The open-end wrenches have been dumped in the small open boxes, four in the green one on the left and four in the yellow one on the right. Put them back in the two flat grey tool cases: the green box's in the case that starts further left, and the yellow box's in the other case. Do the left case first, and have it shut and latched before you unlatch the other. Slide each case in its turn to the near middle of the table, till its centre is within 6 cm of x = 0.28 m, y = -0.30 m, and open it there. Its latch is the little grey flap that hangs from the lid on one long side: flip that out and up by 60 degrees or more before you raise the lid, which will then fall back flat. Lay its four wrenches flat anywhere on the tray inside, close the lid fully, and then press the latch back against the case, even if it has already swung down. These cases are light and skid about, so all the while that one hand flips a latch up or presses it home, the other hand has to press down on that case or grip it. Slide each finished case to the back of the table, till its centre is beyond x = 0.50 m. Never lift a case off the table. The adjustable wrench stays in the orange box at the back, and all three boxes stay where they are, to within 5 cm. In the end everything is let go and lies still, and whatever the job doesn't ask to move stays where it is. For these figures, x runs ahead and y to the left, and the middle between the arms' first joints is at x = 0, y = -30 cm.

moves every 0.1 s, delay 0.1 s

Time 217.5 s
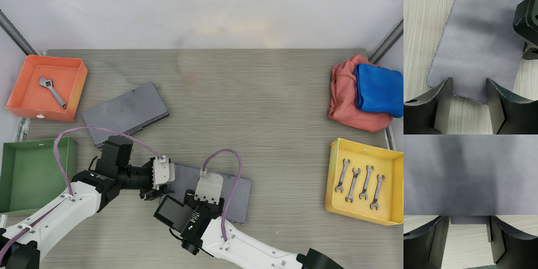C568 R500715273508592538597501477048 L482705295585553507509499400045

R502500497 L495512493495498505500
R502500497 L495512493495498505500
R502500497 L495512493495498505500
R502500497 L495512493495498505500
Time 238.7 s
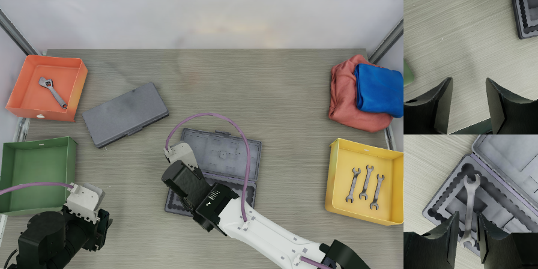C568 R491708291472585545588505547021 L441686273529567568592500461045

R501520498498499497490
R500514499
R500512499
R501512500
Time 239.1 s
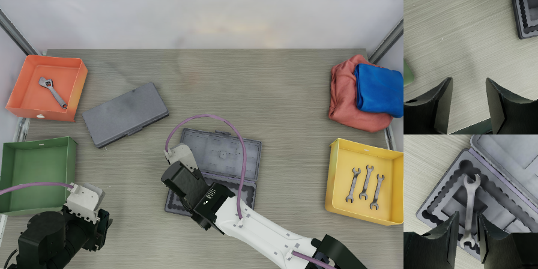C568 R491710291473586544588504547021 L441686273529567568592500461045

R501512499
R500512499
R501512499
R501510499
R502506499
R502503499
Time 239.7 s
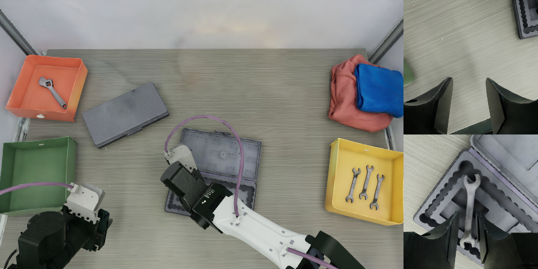C568 R491712291473586543588504547021 L441686273529567568592500461045

R502502498
R502502498
R502502498
R502502498
R502502498
R502502498
R503502498
R503502498
R502502498
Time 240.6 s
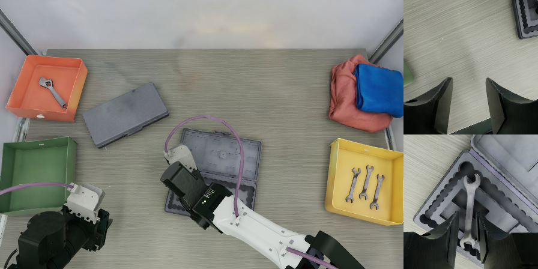C568 R491712291473586544588504547021 L441686273529567568592500461045

R502502498
R502502498
R503502498499500499514
R503502499499500499510
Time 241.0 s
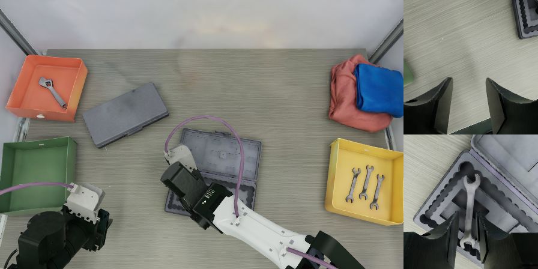C568 R491712291473586544588504547021 L441686273529567568592500461045

R502502498499500499509
hold
hold
hold
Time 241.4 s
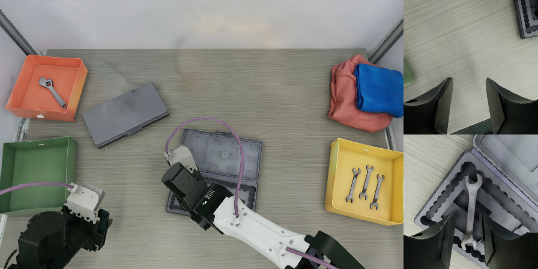C568 R491713291473586543588504548031 L441686273529567568592500461045

R501493500500501501500
R501487500501500502500
R504473499503501504500
R507460498505501507500
R532451498503507504500
R553446501502513501500
R573450508501519498500
R585459511500523496500
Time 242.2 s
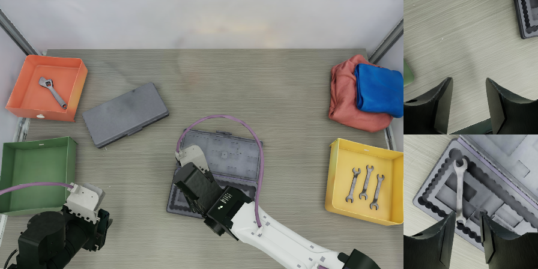C568 R503700290475585546591504542031 L441686273529567568592500461045

R591472509500523497500
R592481507501522498500
R593487506503521499500
R591488507505520500500
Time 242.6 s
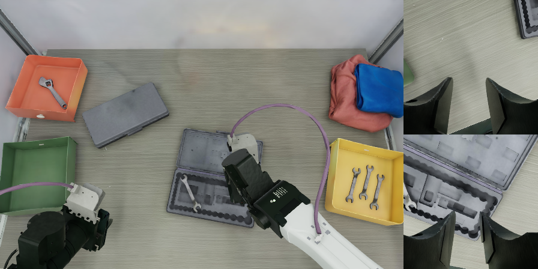C568 R532694292490587549598501518031 L441686273529567568592500461045

R588489508506519500500
R587490509506517500500
R585491510506516501500
R585492510506515501500
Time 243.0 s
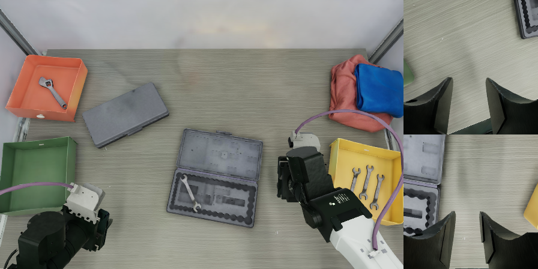C568 R563693292505585552600499493031 L441686273529567568592500461045

R584492511507515501500
R584491514508515500500
R582491517510515499500
R580492520511515499500
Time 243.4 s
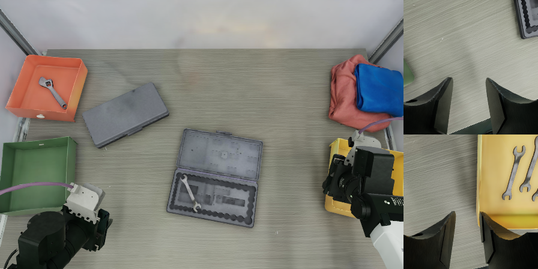C568 R592693291518585550595498469031 L441686273529567568592500461045

R561504521511510498500
R544512522511505498500
R522520520511500498500
R508530515509498499500
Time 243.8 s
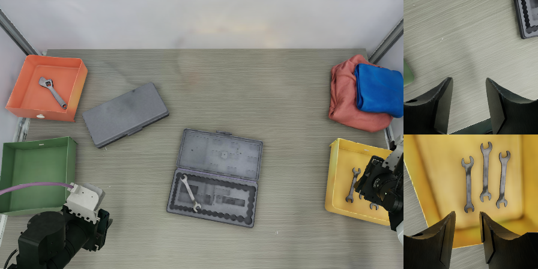C568 R608699292525584549590498457031 L441686273529567568592500461045

R502528510507498499500
R502521509506498499500
R504505514508499499500
R505496517509499498500
